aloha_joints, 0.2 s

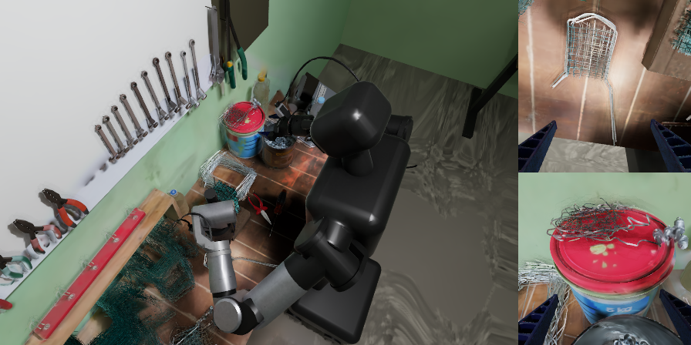R joints 10 -43 6 -139 -2 49 -48, 425 -287 235, 92 2 -38, 2 -100 -1, 103. L joints -34 56 -22 -119 67 109 27, 296 245 166, -1 0 -100, 21 -98 0, 98. Camera 41 475 1211, 25 -46 -85, -88 -48 0
[-0.595, 0.973, -0.388, -2.082, 1.170, 1.904, 0.463, 0.94, 0.176, -0.758, 0.113, -2.423, -0.030, 0.863, -0.839, 1.00]

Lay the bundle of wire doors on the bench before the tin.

[-0.669, 1.050, -0.419, -2.157, 1.284, 1.897, 0.318, 0.95, -0.158, -0.765, 0.177, -2.353, -0.149, 1.158, -0.844, 1.00]
